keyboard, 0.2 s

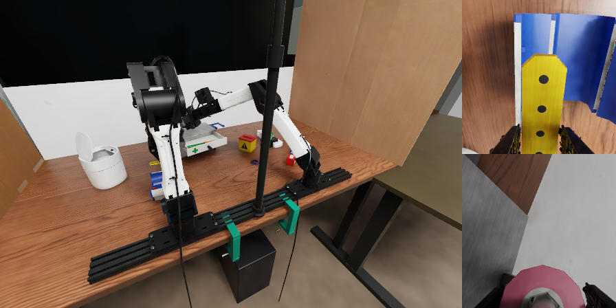R -260 351 913, -89 42 19, -41 -91 10, 48. L -270 388 611, 0 100 0, 36 0 -93, 22. Camera 528, 0 51 86, 100 0 0

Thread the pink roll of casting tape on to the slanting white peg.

R> z13 L> x6
